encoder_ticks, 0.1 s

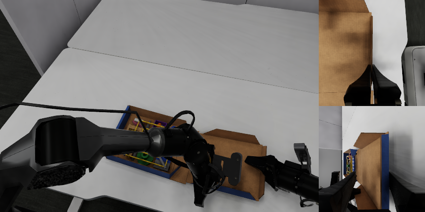R joints -30 112 -38 75 58 -78, 310 -265 62, 40 74 -54, -4 -58 -82, 68. L joints -57 130 -96 -18 43 45, 231 -153 50, -2 -38 -93, -100 6 0, 3. Camera 5 -61 689, 57 15 -81, 25 -97 0
1706,3323,1618,2907,2710,1156,68,1397,3529,958,1845,2541,2562,3

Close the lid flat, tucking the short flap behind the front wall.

1708,3307,1618,2903,2703,1171,69,1397,3534,950,1845,2550,2560,22
